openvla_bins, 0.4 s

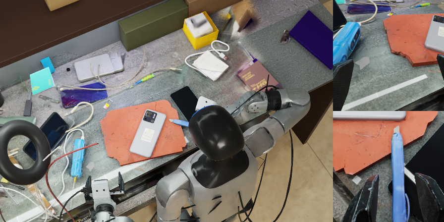R 101 35 1527, -68 17 71, 29 -83 48, 34. L -187 200 1420, -8 -73 68, 99 -11 1, 82. Camera 1431, 0 -47 -88

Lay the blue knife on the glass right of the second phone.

123 129 135 129 127 126 106 128 128 128 128 128 128 255
